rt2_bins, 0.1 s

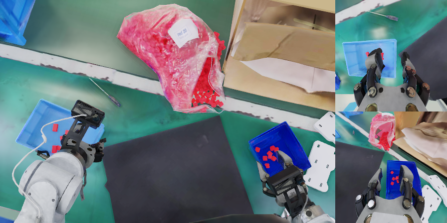R 267 -268 97, 92 22 -32, 27 -96 11, 47. L 411 149 85, 51 -24 -83, -58 -80 -13, 46. Camera 201 -2 1025, 25 -5 -97, -20 -98 0

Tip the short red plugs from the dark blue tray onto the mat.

0 127 128 125 127 129 128 157 128 127 127 129 129 126 158
